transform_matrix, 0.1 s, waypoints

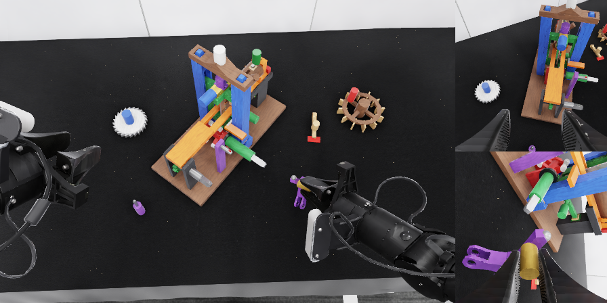R 240 -136 110, 69 50 -52, 60 -1 80, 14. L 230 185 296, 68 -39 -62, -48 -88 2, 41. Camera 2 -3 704, 47 0 -88, -4 -100 -2
right matrix: -0.394 0.603 0.693 0.240 0.864 -0.014 0.503 -0.136 0.313 0.797 -0.516 0.110; gripper: 0.014
left matrix: 0.551 -0.480 0.683 0.230 -0.282 -0.877 -0.389 0.185 0.785 0.022 -0.619 0.296; gripper: 0.041

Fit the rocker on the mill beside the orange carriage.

right matrix: -0.304 0.609 0.732 0.256 0.729 -0.347 0.591 -0.100 0.614 0.713 -0.339 0.135; gripper: 0.000
left matrix: 0.554 -0.479 0.681 0.231 -0.281 -0.877 -0.389 0.184 0.783 0.024 -0.621 0.295; gripper: 0.042
